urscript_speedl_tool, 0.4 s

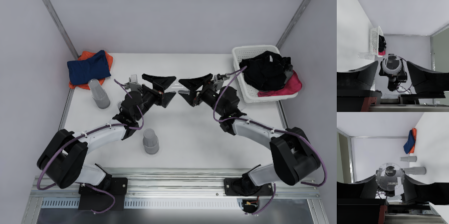R 63 678 491, -70 3 71, 2 100 -2, 70. L 19 677 489, 58 2 82, 1 -100 2, 88. Camera 951, 0 88 48, 100 0 0

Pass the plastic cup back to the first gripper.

speedl(in_tool([0.000, 0.000, 0.000, 0.00, 0.00, 0.00]), a=5) # right
rq_move(60) # right
speedl(in_tool([0.082, 0.000, 0.004, 0.00, 0.17, 0.00]), a=5) # left
rq_move(0) # left
